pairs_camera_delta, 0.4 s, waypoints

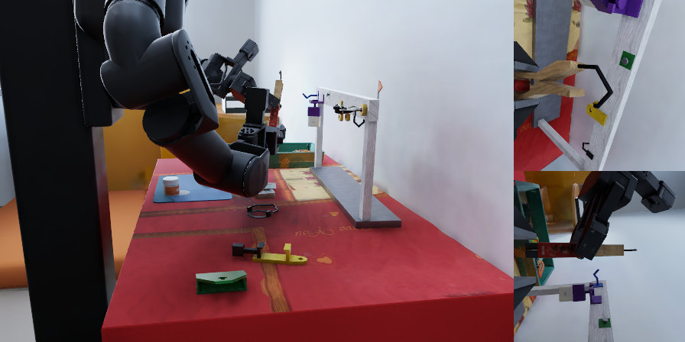R 36 -104 1063, 27 -33 91, 96 14 -24, 37. L 45 -175 1130, 83 49 -26, -16 -24 -96, 26. Camera 334, 0 -97 -24

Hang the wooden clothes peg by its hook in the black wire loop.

R: position x=+36 y=+30 z=-155 rotation rx=-19.7 ry=+12.3 rz=+14.2 grip=+1 | L: position x=+76 y=+78 z=-83 rotation rx=+10.7 ry=+0.3 rz=-4.3 grip=-26
